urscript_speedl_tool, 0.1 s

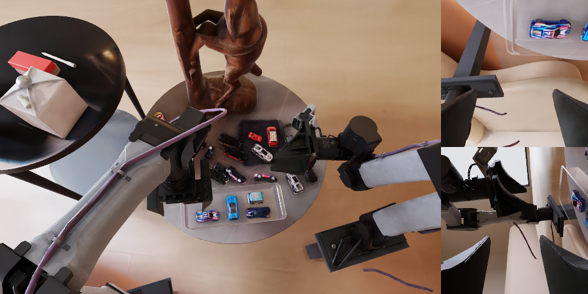R 138 584 244, -100 3 4, 3 99 -11, 57. L -88 601 134, -2 100 -5, 99 3 11, 86. Camera 738, 0 90 43, 100 0 0

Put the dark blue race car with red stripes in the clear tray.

speedl(in_tool([0.000, 0.000, 0.000, 0.00, 0.00, 0.00]), a=5) # right
rq_move(86) # right
speedl(in_tool([0.003, -0.004, -0.004, 0.00, 0.00, 0.00]), a=5) # left
rq_move(0) # left
